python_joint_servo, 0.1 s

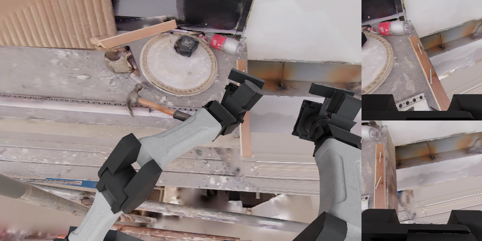R joints -21 89 65 -23 -8 -8, 377 -356 133, 68 -12 -72, -18 -98 0, 26. L joints -46 131 109 -20 -22 -15, 450 -162 98, 75 -24 -61, -34 -94 -4, 26. Camera 24 -22 813, 46 2 -89, 8 -100 1
right.servo_j([-0.371, 1.555, 1.142, -0.406, -0.135, -0.140])
right.gripper.move(0.026)
left.servo_j([-0.799, 2.284, 1.908, -0.348, -0.376, -0.260])
left.gripper.move(0.026)

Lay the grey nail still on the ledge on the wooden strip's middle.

left.servo_j([-0.800, 2.245, 1.879, -0.276, -0.383, -0.267])
